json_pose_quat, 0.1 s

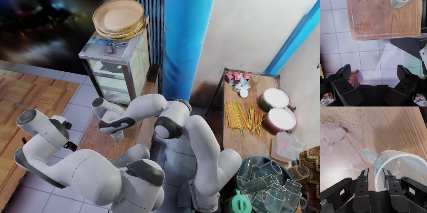R 316 401 75, -4 -5 -100, -63 -77 6, 24. L 91 538 335, 2 2 -100, -26 -97 -2, 85. Camera -199 47 1207, 54 3 -84, 5 -100 0
{"right": {"position": [0.316, 0.401, 0.075], "rotation": [0.029, 0.941, -0.336, -0.011], "gripper": 0.024}, "left": {"position": [0.091, 0.538, 0.335], "rotation": [0.010, -0.991, 0.129, -0.009], "gripper": 0.085}}

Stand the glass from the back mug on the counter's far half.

{"right": {"position": [0.315, 0.400, 0.089], "rotation": [0.031, 0.942, -0.335, -0.012]}}
